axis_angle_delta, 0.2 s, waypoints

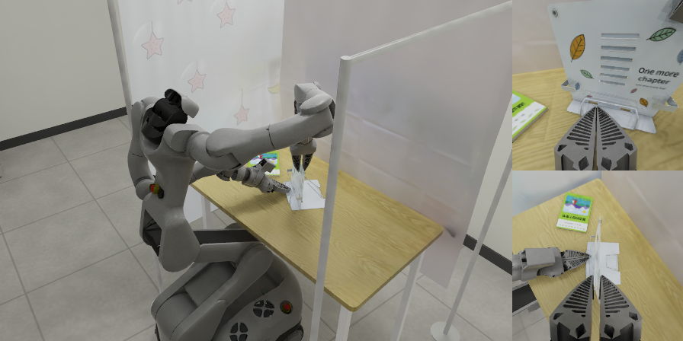R 483 -68 185, 18 20 -96, 88 -47 7, 15. L 490 18 18, 81 -18 -56, -22 -98 0, 0. Camera -561 -1200 1218, 48 67 -56, 81 -59 0

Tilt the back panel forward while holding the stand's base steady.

right position: -2.8 1.4 0.1; rotation: -0.50 -0.84 0.22 2.1; gripper: 1.5
left position: -0.4 -0.1 -0.8; rotation: 0.29 0.95 -0.14 1.4
